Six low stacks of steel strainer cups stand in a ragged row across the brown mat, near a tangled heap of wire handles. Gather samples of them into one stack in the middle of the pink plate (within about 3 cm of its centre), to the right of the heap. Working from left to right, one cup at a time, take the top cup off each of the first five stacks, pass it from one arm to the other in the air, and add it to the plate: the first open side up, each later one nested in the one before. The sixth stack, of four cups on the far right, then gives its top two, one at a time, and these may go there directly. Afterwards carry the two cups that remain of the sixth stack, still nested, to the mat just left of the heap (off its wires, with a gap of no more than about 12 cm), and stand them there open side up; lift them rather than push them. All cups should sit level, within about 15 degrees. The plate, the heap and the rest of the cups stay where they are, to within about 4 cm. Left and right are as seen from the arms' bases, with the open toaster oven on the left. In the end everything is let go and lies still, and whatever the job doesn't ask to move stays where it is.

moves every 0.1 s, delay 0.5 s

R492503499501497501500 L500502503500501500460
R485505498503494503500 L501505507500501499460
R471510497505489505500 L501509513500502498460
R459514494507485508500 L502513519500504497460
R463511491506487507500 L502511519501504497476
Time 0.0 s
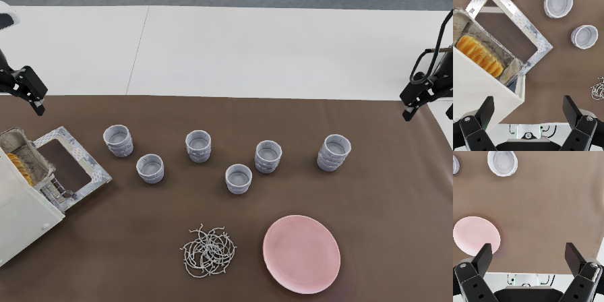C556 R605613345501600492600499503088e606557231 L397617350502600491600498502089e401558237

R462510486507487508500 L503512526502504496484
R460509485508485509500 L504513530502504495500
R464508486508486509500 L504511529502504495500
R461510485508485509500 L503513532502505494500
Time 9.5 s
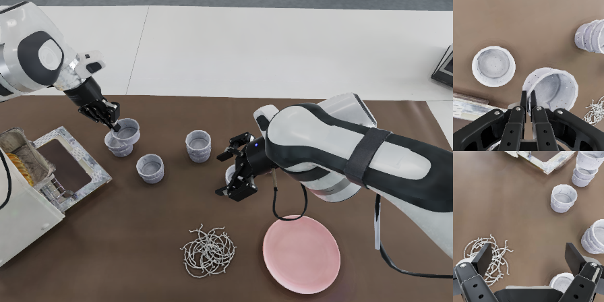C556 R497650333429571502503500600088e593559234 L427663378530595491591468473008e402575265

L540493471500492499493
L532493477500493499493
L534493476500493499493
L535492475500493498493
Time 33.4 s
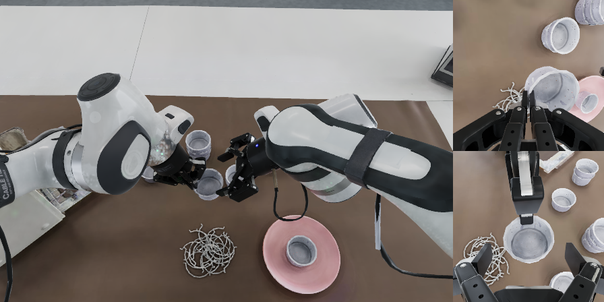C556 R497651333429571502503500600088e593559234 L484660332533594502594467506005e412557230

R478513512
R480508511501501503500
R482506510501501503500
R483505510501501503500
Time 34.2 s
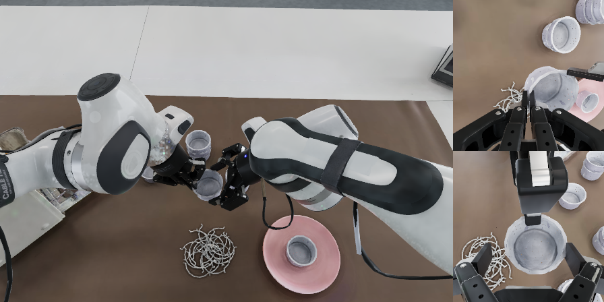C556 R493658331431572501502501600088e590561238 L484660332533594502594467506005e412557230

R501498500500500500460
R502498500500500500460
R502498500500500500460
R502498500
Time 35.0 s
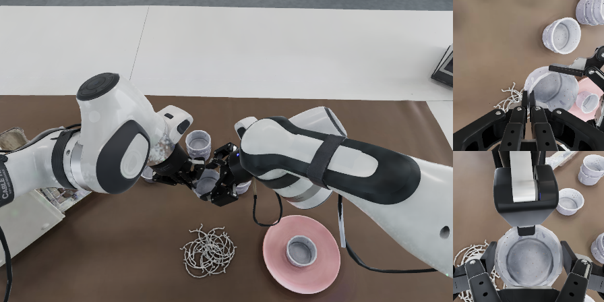C556 R488660333429571501503501600077e588563241 L483660333533594502594467506005e412557230

R501499499 L501499498500500500527
R501499499 L501499498500500500527
R501499499 L498499500500499500515
R502500498 L495500502
R502500498 L494501502
R502500498 L494501502
R502500498 L495501502
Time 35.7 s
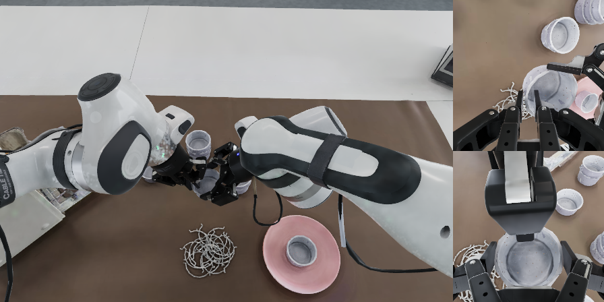C556 R488659333429571502503501600077e588563241 L485660332533594502594467505024e412557230

R502500498 L496501500
R502500498 L498501499
R501500498 L499501499
R501500498 L500501498
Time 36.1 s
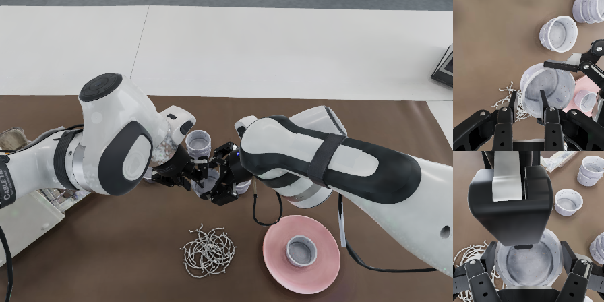C556 R488659333429571502503501600077e588563241 L485659332533594502594467505032e412557230

R501500497 L498495498
R501500497 L495489498
R501500497 L491477499500501500500
R501500498 L486467500
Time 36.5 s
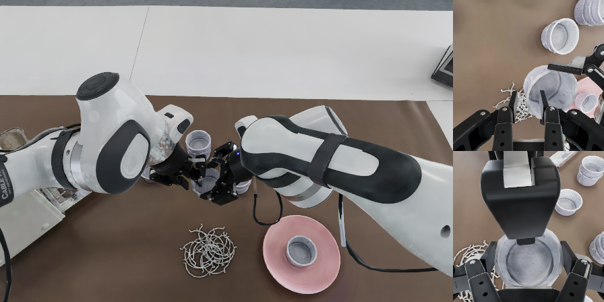C556 R488659334429571502503501600077e588563241 L484659333533594502594467506032e412557230

R510500494 L483470513499502501500
R519500489 L482478527499503501500
R519500489 L486489527499504501500
R528499485500500502490 L489501532498505501500
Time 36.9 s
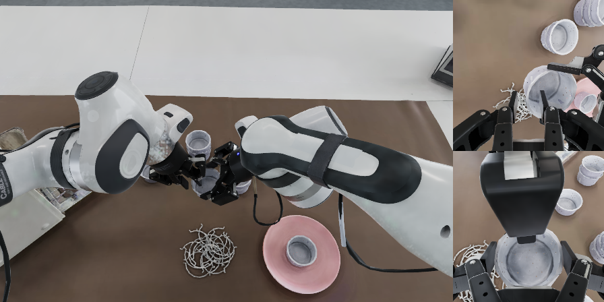C556 R488659334429571502503501600077e588563241 L483658333533594503594467507032e412557229

R534498481 L492510536498506502500
R541500478 L494515541498506502500
R546500475 L493517544498506502500
R546499474501499503490 L492517545498506502500
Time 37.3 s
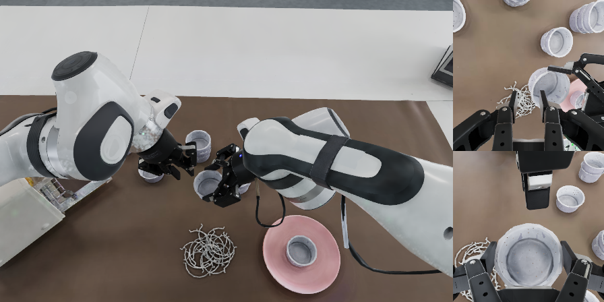C556 R491660332430571501503502600077e589562240 L479650336534594504594466508032e410556227

R546498473501499503490 L491517545498506503500
R535497479501500503490 L493513536498505503500
R534497480 L493513536499505504500
R535497479502500502490 L491513537499506504500
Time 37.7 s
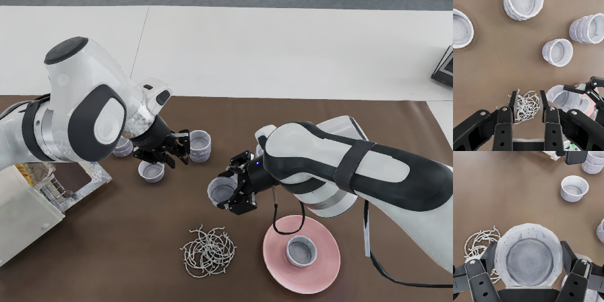C556 R500661328429571500504503600077e593559235 L476650343535594504593465507032e410558232

R539498478502499503490 L489514540499506504500
R532497482502499503490 L490513534499506504500
R533496482502500503490 L490515536499506504500
R535497481502500503490 L490516537499506504500
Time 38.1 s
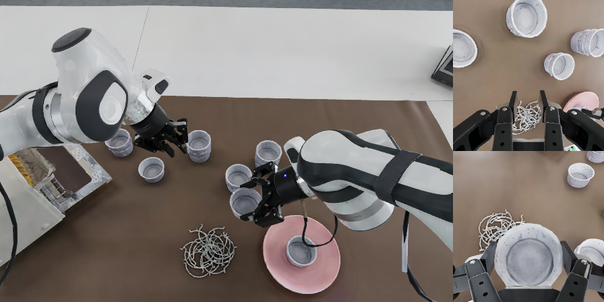C556 R513662321428569500504504600077e598557227 L474653353536593503593464507032e411561241

R539497479502500503490 L489517540499506504500
R532496483502500502490 L490516534499505504500
R533499482502500502490 L492521534499505504500
R535502481502499502490 L493525534499506504500
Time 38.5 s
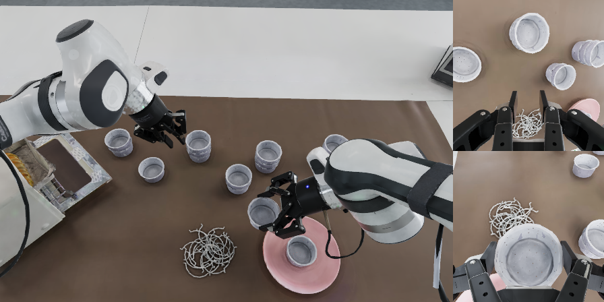C556 R523663315427569499503505600077e602555220 L472654361536593503593464506032e412564248

R540506479502498502490 L494528535499506504500
R533504484 L494525529499506504500
R527512487 L496526525499505504500
R520517490502498499490 L497526519500505504500
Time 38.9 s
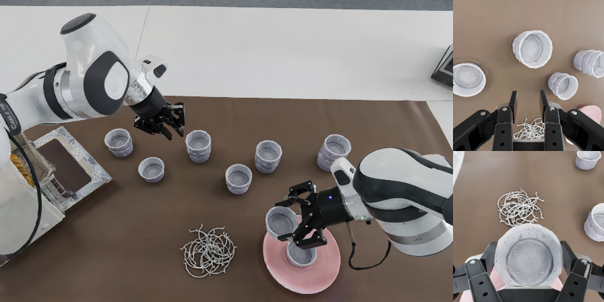C556 R533664309426567499504506600077e606554214 L470657369536593502593464505032e413568255

R516522492502498499490 L498525516500505504500
R514522495502498499490 L498523514500505504500
R513520499 L498521514501505504500
R509515504 L498518514501505504500
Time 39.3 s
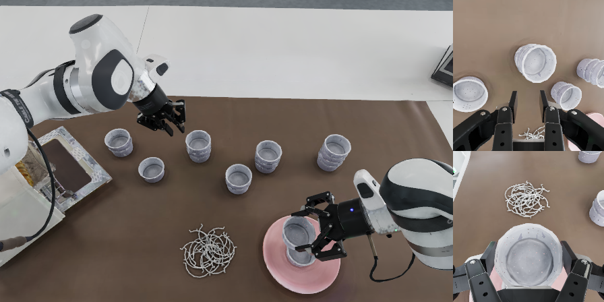C556 R543667304424565500505506600077e608554209 L470662375536593502593464505032e413572261

R506515507 L499517513501505504500
R503515509 L499516512501505504500
R502516510 L500516512502504504500
R502517510 L500516511502504504500
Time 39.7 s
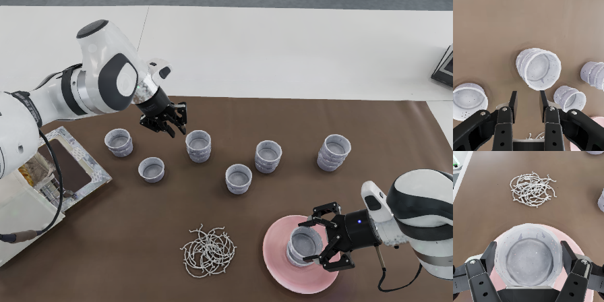C556 R547672300424565498503506600077e609554209 L470666377536593500593464504032e414575265

R502518511 L501516511502504504500
R502518511 L501517511502504504500
R502516511 L500516511502504504500
R502513511 L500515510502504504500
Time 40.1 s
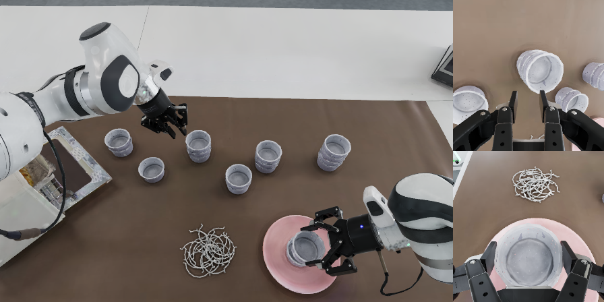C556 R548674298424565498503506600077e609554210 L470668378536593499593464504032e414576266

R502510512 L499513510502504504500
R502507512 L499512510502504504500
R502506512503501499490 L499512510502504504500
R501506511 L499512510502504504500
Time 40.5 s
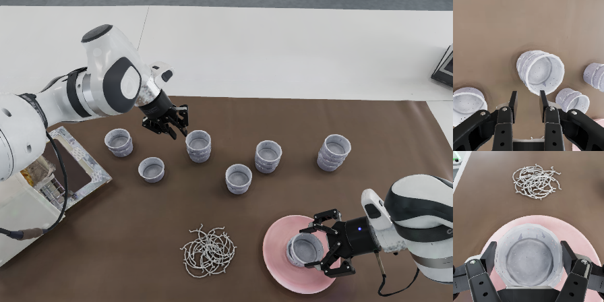C556 R548677298424565498502506600077e608554212 L471669378536593499593464504032e414577267

R500504509 L500510509501504503500
R499503506 L501507508501503501500
R498501504 L501503505
R498500501 L500500502
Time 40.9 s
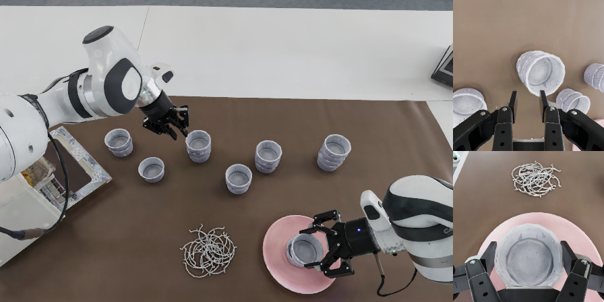C556 R549679299424565498503506600077e608554214 L471670378536593499593464504032e414577267

R498499499 L499498499
R499498498 L499497498
R499498498 L499498497
R500498498 L499498497
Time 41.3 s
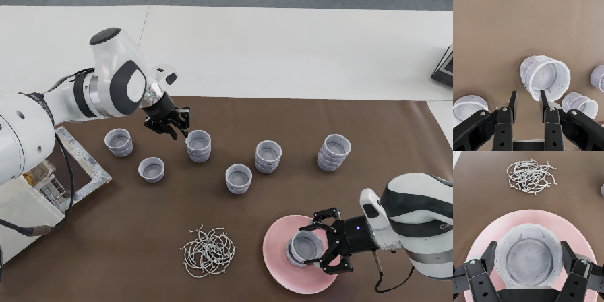C556 R549680301424565500503504600077e607554216 L471673380533594500594467500032e415579269

R500498498 L498498496
R500498499 L498499496
R500498499 L498499496
R500498499 L498499497
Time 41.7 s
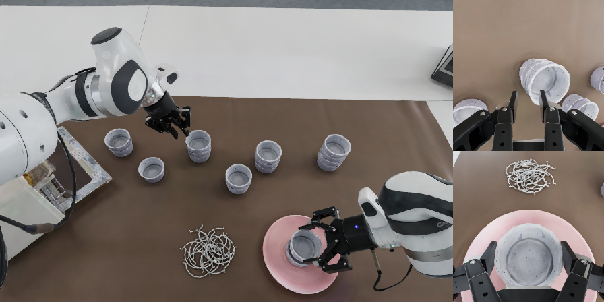C556 R549681301424565500503504600077e607555217 L471673382533594500594467499032e415580270

R500498499 L498499496
R500498498 L498499496
R500498498 L499499496
R500498498 L499499497
R501498499 L499499497
R501498499 L499499497
R501498499 L499499498
R501498498 L500500498
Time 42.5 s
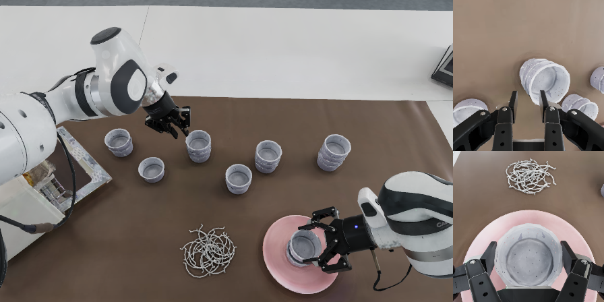C556 R549681301424565500503504600077e607555217 L471673381533594500594467499032e415580270

R501499498
R501500498
hold
hold
